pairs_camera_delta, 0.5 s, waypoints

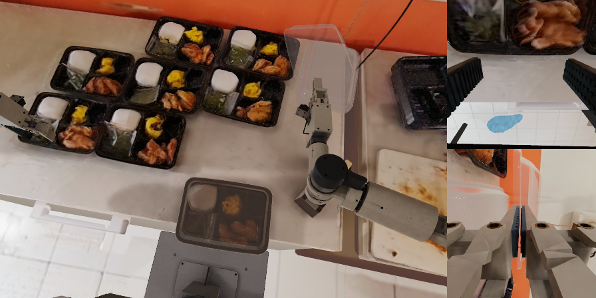R 253 -175 747, 15 -85 50, -1 -51 -86, 2. L -466 -35 696, 1 35 94, 98 17 -8, 76. Camera 764, -1 -35 -94

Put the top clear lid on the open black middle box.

R: position x=-37 y=+24 z=-9 rotation rx=-0.3 ry=-12.1 rz=-32.5 grip=-2
